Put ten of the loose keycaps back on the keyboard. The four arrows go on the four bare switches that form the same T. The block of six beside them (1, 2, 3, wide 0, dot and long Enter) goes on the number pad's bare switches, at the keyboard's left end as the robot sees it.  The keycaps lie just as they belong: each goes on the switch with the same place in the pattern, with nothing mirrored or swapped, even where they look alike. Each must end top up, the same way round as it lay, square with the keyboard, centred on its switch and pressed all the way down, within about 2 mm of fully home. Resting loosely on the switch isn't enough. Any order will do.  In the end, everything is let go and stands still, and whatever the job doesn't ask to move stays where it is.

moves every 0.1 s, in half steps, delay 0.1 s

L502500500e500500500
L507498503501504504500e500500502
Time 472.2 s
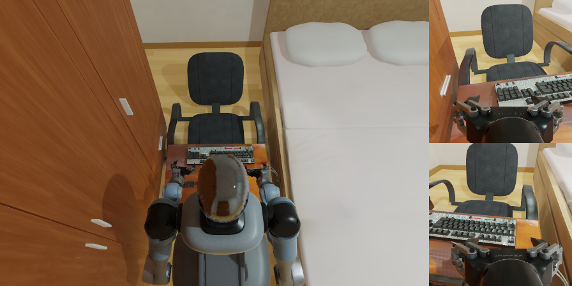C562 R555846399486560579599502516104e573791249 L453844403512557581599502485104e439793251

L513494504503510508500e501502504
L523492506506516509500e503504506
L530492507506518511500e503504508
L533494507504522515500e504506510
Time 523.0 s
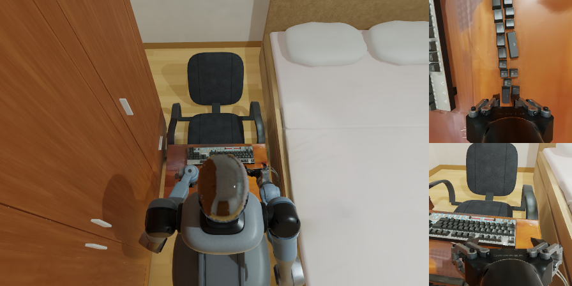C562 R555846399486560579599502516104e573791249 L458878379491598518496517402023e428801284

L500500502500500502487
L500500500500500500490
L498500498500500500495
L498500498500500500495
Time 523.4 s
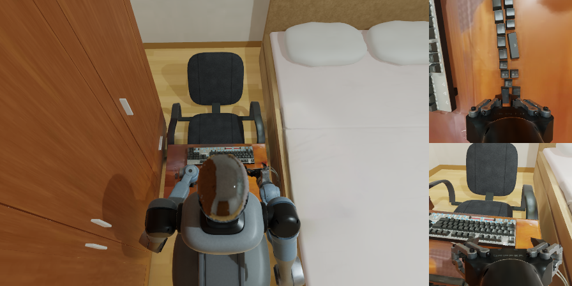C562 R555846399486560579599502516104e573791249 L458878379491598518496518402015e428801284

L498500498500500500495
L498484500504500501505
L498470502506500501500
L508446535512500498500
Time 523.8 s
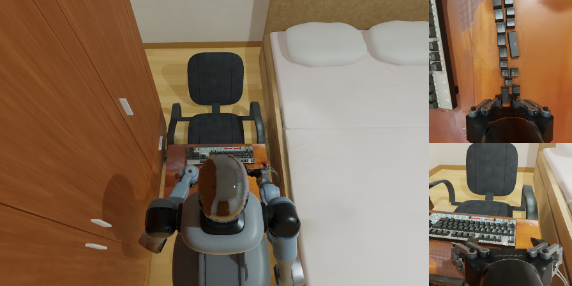C562 R555846399486560579599502516104e573791249 L458877379490598519496519402015e428801284

L511430569518500497500
L511436583516500498500
L512454573508498497500
L511464569504498497500
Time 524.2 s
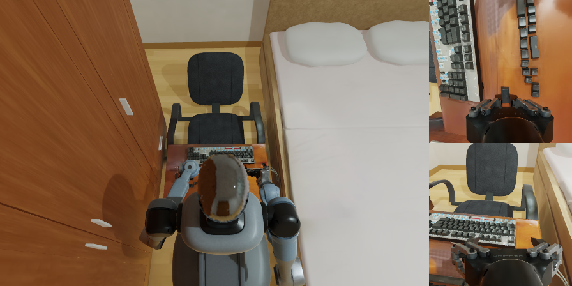C562 R555846399486560579599502516104e573791249 L459866391492596528496528404015e429802289

L511476571
L514488575
L514494575498498498500e505492584
L514502573494498499500e503486593
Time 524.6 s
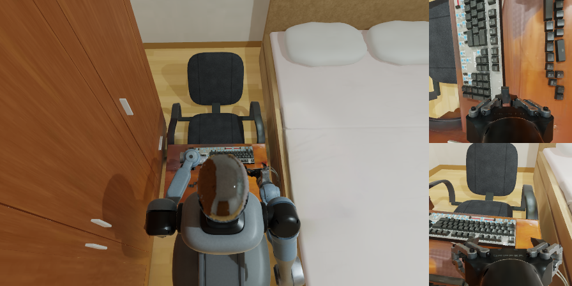C562 R555846399486560579599502516104e573791249 L462861405493595529497529404015e432802302

L506506576492498501500
L510512573490498500500
L514516573488498500500
L511518567486498500500e512464601
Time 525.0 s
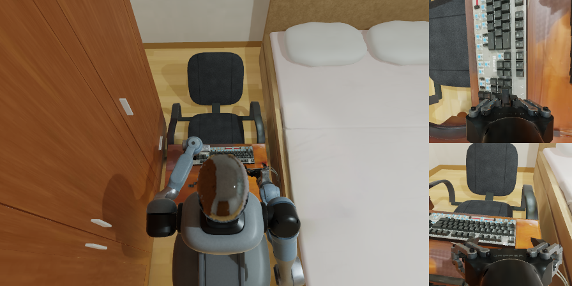C562 R555846399486560579599502516104e573791249 L464863420493597523499523403015e435799320

L509518557486498500500e503458595
L497512547488498504500
L501514534488498504500
L508514527488498502500
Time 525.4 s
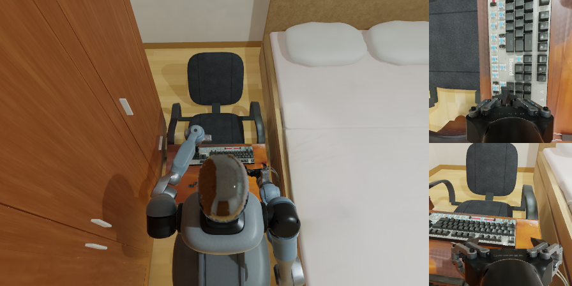C562 R555846399486560579599502516104e573791249 L465866430492599515500515401015e437792336

L505514521488498502500e505462558
L503510518490498502500e496462553
L491506520493498505500
L496508515492498503500
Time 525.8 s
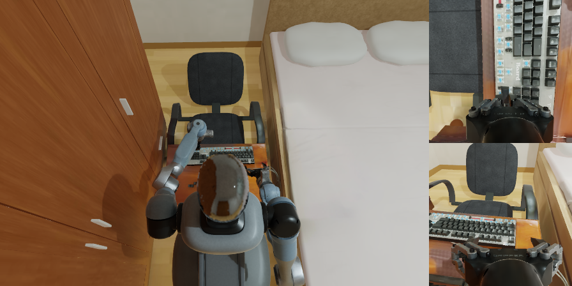C562 R555846399486560579599502516104e573791249 L466868435490599506502507400015e440786347

L506508513494498501500
L504506514494498501500e506470536
L502506512494500501500e499468535
L492500511
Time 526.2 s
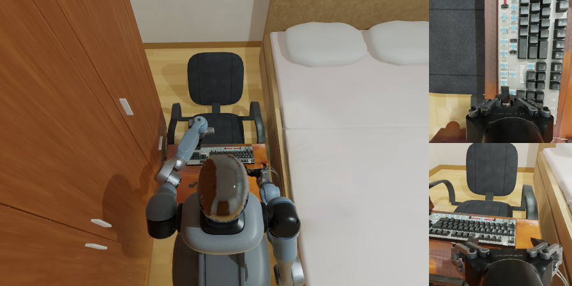C562 R555846399486560579599502516104e573791249 L468870437491600502502502400015e442782352

L494502503
hold
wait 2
L498500498500504498500
L492500499500506498500
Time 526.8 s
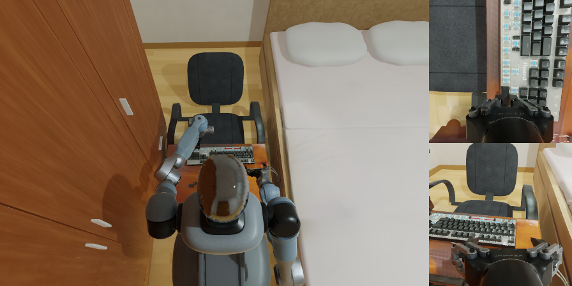C562 R555846399486560579599502516104e573791249 L467870437490599502502502400015e442780354

L490500500
L494500499e481490505
Le479488507
L491498506
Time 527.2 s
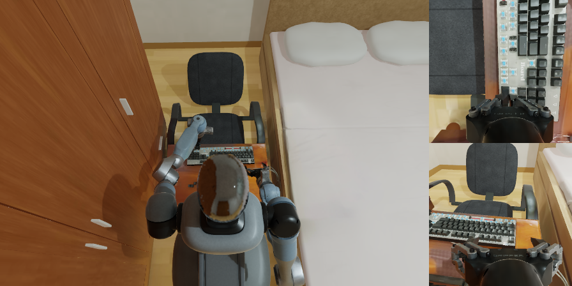C562 R555846399486560579599502516104e573791249 L467870437491600501500501400014e440779354

L499500504
hold
L502504498
L500506498e485488508
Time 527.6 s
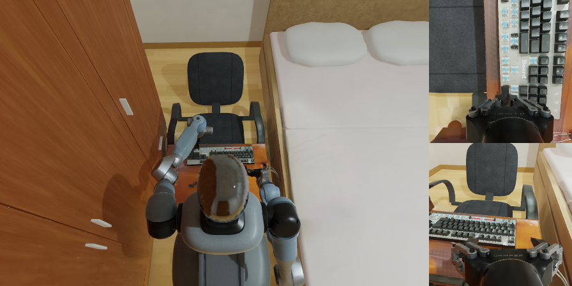C562 R555846399486560579599502516104e573791249 L466870437490600502500502400014e439778355

L500508498e483486509
L488506502
L494508499
L497510496
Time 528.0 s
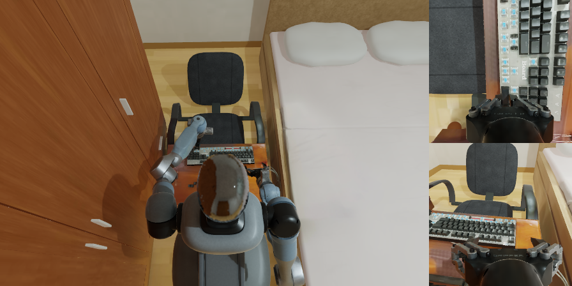C562 R555846399486560579599502516104e573791249 L466871437491600502499502400014e437777356

L497510496
L497512496e491490506
L500508498e489490508
hold
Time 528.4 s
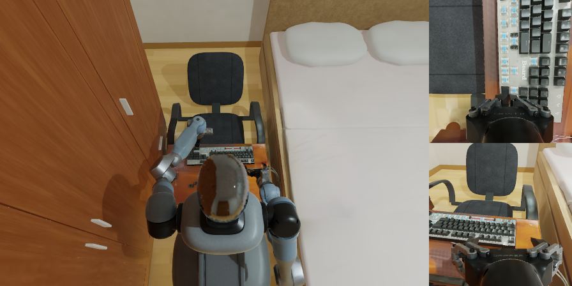C562 R555846399486560579599502516104e573791249 L466873437491600502500502400014e437777356

hold
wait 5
L500502500
L500500500
L500500500500500500514
